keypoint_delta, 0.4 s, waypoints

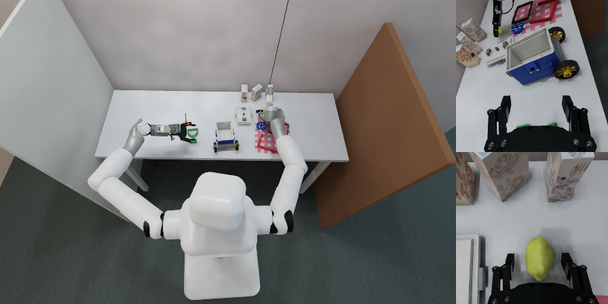R 234 1213 917, 2 77 64, 100 0 -2, 64. L -176 1103 694, 88 43 21, 0 45 -89, 70. Camera 1245, 1 89 46, 100 -1 0

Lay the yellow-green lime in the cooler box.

R501509503505500499496500499 L500500500500502496501498504
